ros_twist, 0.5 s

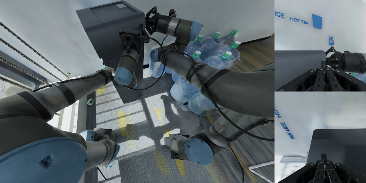R 662 14 853, 49 87 0, 0 0 -100, 0. L 551 14 859, 95 -22 23, -23 -97 0, 0. Camera 53 -8 1061, 48 7 -87, 7 -100 -4

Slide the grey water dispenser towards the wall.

right_twist: {linear: {x: -0.003, y: 0.007, z: -0.001}, angular: {x: 0.00, y: 0.00, z: 0.00}}
right_gripper: {position: 0.000}
left_twist: {linear: {x: 0.007, y: 0.005, z: -0.001}, angular: {x: 0.00, y: 0.00, z: 0.00}}
left_gripper: {position: 0.000}
